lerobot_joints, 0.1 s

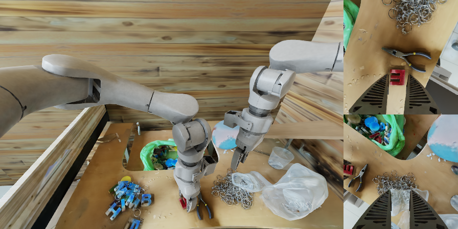R joints 43 -61 -118 -114 142 -74 -44, 249 -235 185, 0 0 -100, 62 -79 0, 48. L joints -21 16 110 -109 -144 57 54, 155 -27 77, -1 0 -100, -91 -42 1, 49. Base. Camera -114 22 645, 84 1 -54, 1 -100 0
{"right_j1.pos": 43.4, "right_j2.pos": -60.7, "right_j3.pos": -118.5, "right_j4.pos": -113.6, "right_j5.pos": 142.0, "right_j6.pos": -74.0, "right_j7.pos": -43.8, "right_grip.pos": 40, "left_j1.pos": -20.9, "left_j2.pos": 16.4, "left_j3.pos": 109.6, "left_j4.pos": -108.7, "left_j5.pos": -143.9, "left_j6.pos": 57.1, "left_j7.pos": 54.2, "left_grip.pos": 41, "forward.pos": 0.0, "left.pos": 0.0, "turn_left.pos": 0.0}

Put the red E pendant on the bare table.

{"right_j1.pos": 43.4, "right_j2.pos": -60.7, "right_j3.pos": -118.5, "right_j4.pos": -113.6, "right_j5.pos": 142.0, "right_j6.pos": -74.0, "right_j7.pos": -43.8, "right_grip.pos": 41, "left_j1.pos": -21.9, "left_j2.pos": 16.0, "left_j3.pos": 110.3, "left_j4.pos": -108.7, "left_j5.pos": -143.7, "left_j6.pos": 56.6, "left_j7.pos": 53.2, "left_grip.pos": 42, "forward.pos": -0.2, "left.pos": 0.0, "turn_left.pos": 0.0}
